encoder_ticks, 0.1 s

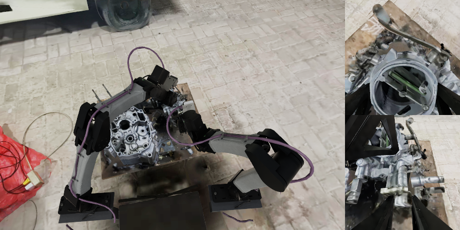R joints 39 84 32 18 23 14, 337 -124 115, 84 18 -51, 21 -98 1, 22. L joints -39 130 111 -38 5 -2, 442 -58 120, 38 -41 -83, -63 -77 9, 74. Camera -118 -36 872, 52 -4 -85, -7 -100 0
2489,3004,2407,2258,2307,2203,22,1609,3527,3316,1619,2101,2024,74

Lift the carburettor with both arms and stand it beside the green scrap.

2489,2949,2447,2174,2306,2203,0,1610,3513,3365,1567,2107,2027,32
